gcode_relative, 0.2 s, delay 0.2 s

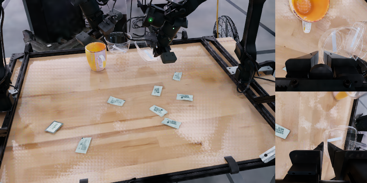R 133 -121 95, 42 23 -88, 88 15 46, 9. L 132 71 167, 17 -32 -93, 45 -82 36, 8. Camera -758 120 616, 78 -15 -61, -18 -98 0

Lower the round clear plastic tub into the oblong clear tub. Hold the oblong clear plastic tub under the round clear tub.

T1 G91 G1 X-2.3 Y5.6 Z-3.8 A-0.3 B-0.2 C5.6 S0.0
T2 G91 G1 X4.4 Y-6.6 Z-3.4 A0.0 B-0.1 C-1.4 S0.0
